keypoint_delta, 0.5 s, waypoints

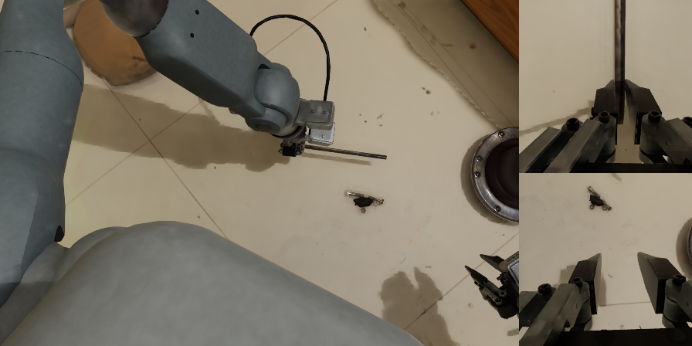R 360 968 15, -30 85 43, 82 0 58, 32. L 85 1129 252, 24 97 -3, -14 0 -99, 9. Camera 1207, 0 99 17, 100 0 0

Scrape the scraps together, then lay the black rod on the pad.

R500500500496500498503500503 L505501472504500509493502491
